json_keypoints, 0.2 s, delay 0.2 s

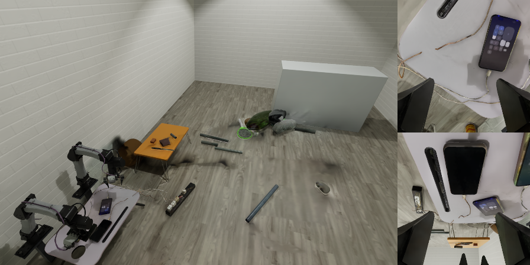R 373 -102 391, -1 17 -99, -100 0 2, 86. L 343 216 429, 26 -44 -86, -75 -65 10, 86. Camera 1237 -589 1611, -23 79 -56, 96 28 0
{"right": {"points": [374.4, -122.4, 509.5, 425.6, -102.2, 390.4, 319.6, -101.9, 392.0]}, "left": {"points": [311.1, 268.6, 532.6, 302.7, 181.4, 434.8, 382.7, 250.7, 424.0]}}

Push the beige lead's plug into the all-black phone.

{"done": true}
